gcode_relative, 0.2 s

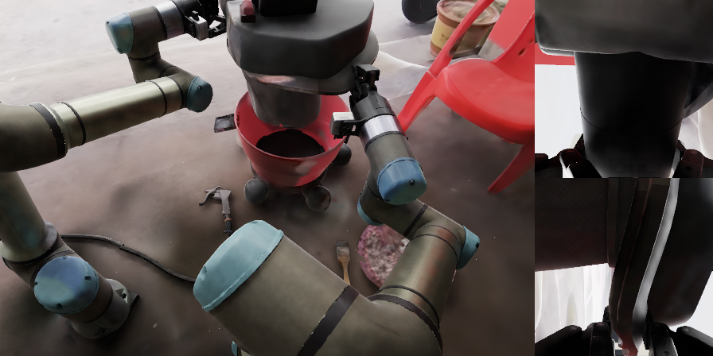R 584 -159 503, 88 47 2, -2 0 100, 30. L 705 175 547, 85 -53 -4, -4 1 -100, 74. Camera -73 -208 975, 55 21 -81, 36 -93 0

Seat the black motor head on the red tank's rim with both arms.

T1 G91 G1 X0.5 Y0.0 Z-11.0 A0.0 B-0.6 C-0.1 S0.4
T2 G91 G1 X0.1 Y0.7 Z-10.2 A-0.1 B-0.7 C-0.4 S33.0
